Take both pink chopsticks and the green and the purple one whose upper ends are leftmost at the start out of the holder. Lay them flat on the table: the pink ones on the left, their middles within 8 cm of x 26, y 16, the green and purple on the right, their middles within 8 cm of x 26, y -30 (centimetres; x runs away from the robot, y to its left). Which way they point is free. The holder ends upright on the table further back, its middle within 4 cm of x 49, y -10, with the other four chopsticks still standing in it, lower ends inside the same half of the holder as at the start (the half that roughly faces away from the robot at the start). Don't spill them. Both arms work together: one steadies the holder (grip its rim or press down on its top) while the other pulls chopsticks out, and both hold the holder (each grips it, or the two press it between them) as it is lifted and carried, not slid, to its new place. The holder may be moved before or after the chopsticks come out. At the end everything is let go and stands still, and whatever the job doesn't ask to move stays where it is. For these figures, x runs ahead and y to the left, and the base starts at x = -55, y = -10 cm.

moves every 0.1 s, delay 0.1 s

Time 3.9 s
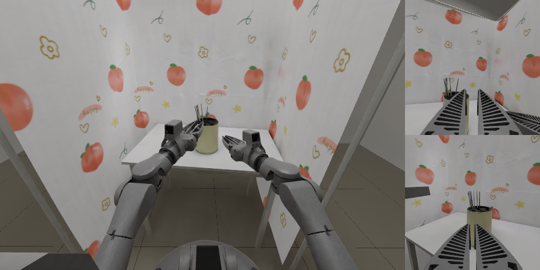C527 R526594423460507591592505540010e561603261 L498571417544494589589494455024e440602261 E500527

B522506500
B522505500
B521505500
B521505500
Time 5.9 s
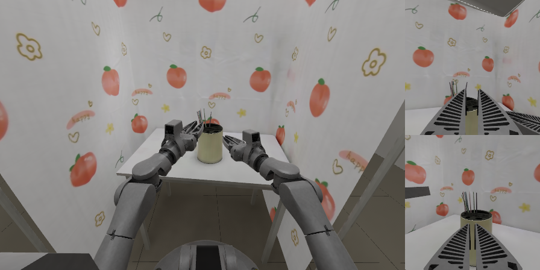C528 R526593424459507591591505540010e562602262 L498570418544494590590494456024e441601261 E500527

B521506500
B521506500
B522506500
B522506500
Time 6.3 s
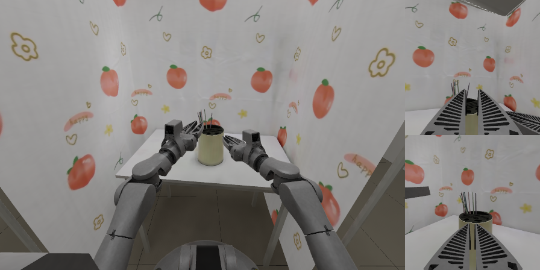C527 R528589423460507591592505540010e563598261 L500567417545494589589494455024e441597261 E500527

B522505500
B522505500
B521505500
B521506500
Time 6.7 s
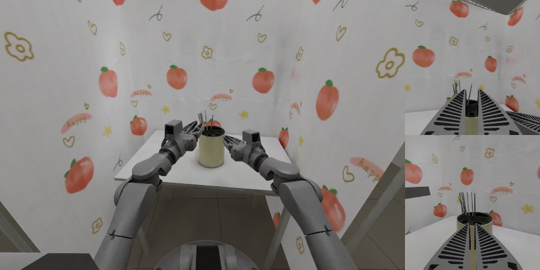C527 R525591422460507591592505540010e560600260 L497569416545494589589494455024e438600260 E500527

B521506500
B521506500
B521506500
B521505500
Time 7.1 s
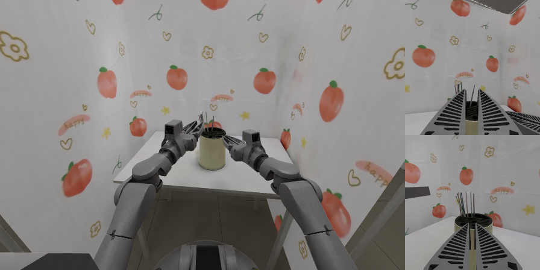C527 R526594421460507592592505539010e560603259 L498571416545494589589494455024e439602260 E500527

B521505500
B521505500
B522506500
B522506500
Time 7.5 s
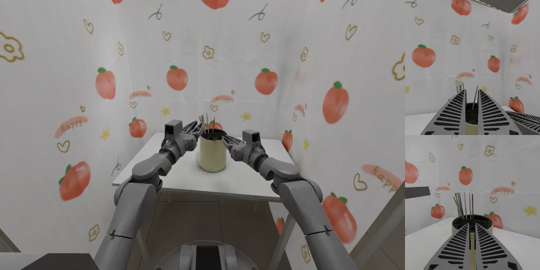C527 R526592423461507592592505539010e560601261 L498570418545494589589494455024e439600262 E500527

B522506500
B522506500
B521505500
B521505500
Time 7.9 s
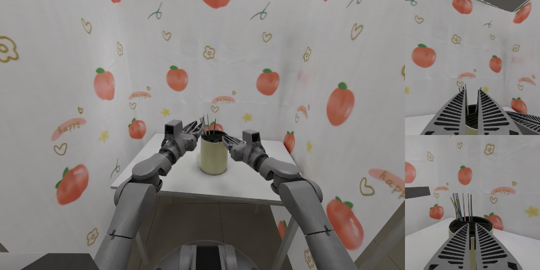C527 R529590424460507592592505539010e563599262 L501567418545494589589494455024e442598262 E500527

B521505500
B521506500
B521506500
B521506500
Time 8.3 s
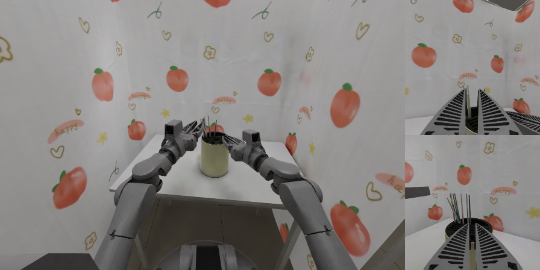C528 R527593419460507592592505540010e562602257 L499570414545494589589494455024e440601257 E500527

B521506500
B522505500
B522505500
B517505500
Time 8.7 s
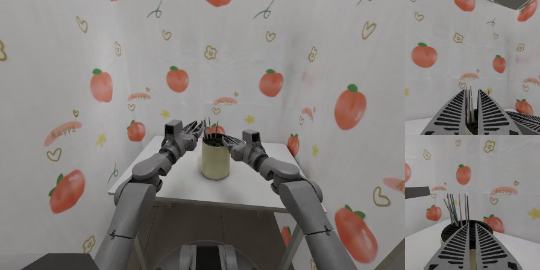C527 R525593423460507591592505540010e560602261 L497570418545494589589494455024e439601261 E500527

B512504500
B507503500
hold
hold
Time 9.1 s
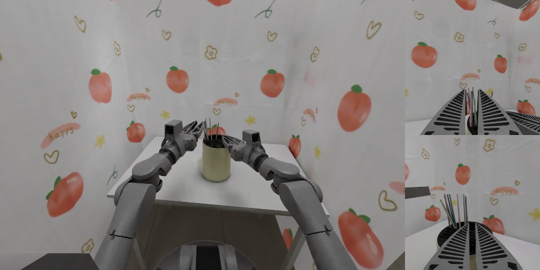C528 R524593422460507592592505539010e558602260 L496571417545494589589494455024e437601261 E500527

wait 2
R499504501 L501500504500500500495
R498509502 L503501508500500500495
R498512503 L504499511501500500490
R498512503 L503498512501500501490
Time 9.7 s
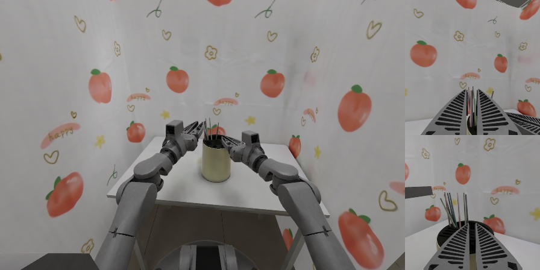C528 R523595422460507591592505540010e558602260 L497572418545494589589493455017e437601262 E500527

R499510502 L503499511501500501494
R500507501 L504500510
R501504501 L505501511
R501503500 L505501511
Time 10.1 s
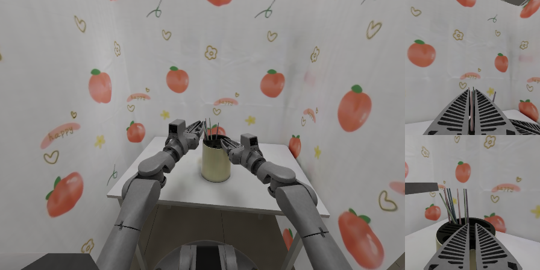C528 R523598423460506591592505540010e558602260 L498573422545494589589494454009e438600266 E500527

R501502500 L503501511
R501502500 L503500510
L502500507
R501502500 L501501505
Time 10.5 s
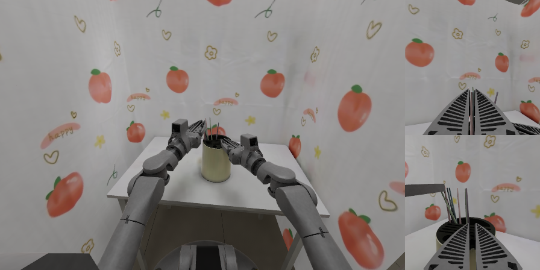C528 R523598423460507591592505540010e558602260 L500573426545493589589495454009e439600270 E500527

L500501504
L500502502
L500502501500500500495
L499502501500500500495
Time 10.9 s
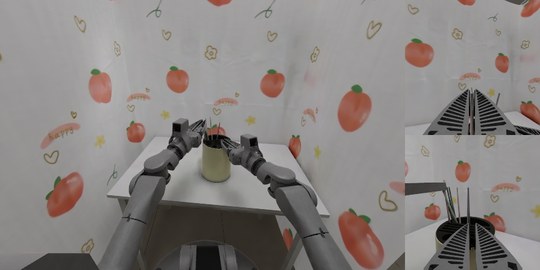C528 R523598423460507592592505539010e558602260 L500573427545493589589495454006e439599270 E500527

R500503500
R500506500 L500501501
R500505500
R500505500
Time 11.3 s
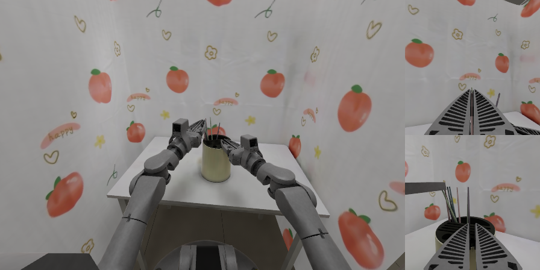C528 R523599423460506592592504539010e558602260 L500573427545492589589495454003e439599270 E500527

R500505500 L499498500
R500505500 L499495500
R500505500 L498487500
R500505500 L497479500
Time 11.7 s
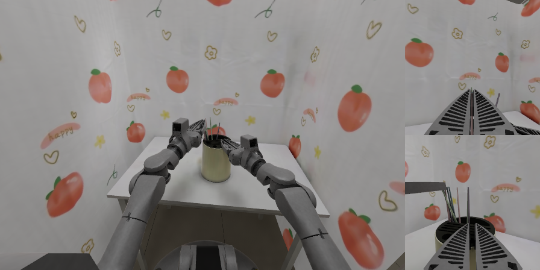C528 R523599423460506592592504539010e558602260 L500573427546494589589494454003e439599271 E500527

R500503500 L497473499
R500501500 L497472499
R500500500 L497477500
R500499500 L497482500
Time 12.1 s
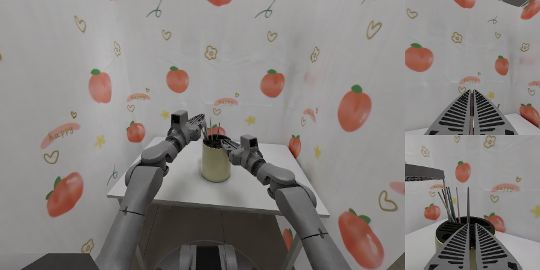C528 R523599423460506592592504539010e558602260 L500565427546494589589495454003e439599272 E500527

L498489500
L498493500
L498495500
L498495500
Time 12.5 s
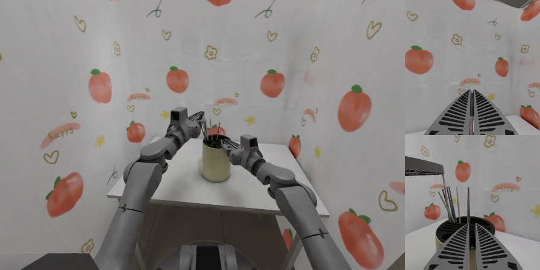C528 R523599423460507592592505539010e558602260 L500563427546494589589495454003e439598273 E500527

L498495500
L499496501
L499497501
hold
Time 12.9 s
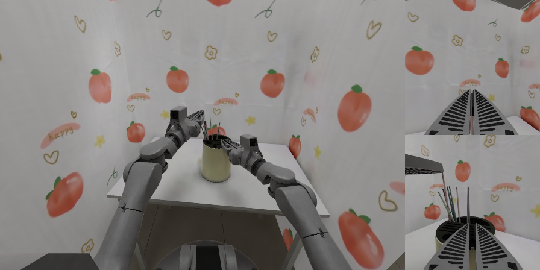C528 R523599423460507592592505539010e558602260 L499561427545493589589495454003e439598273 E500527

hold
hold
R500503500 L500494500
R500506500 L499489499
R500506500 L499480499
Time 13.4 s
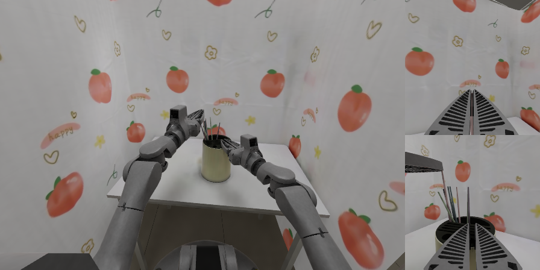C528 R523599423460507592592505539010e558602260 L499560427545493589589495454003e439598274 E500527

R500505499 L498473499
R500505499 L497462499
R500505499 L497455498
R500505499 L497450498
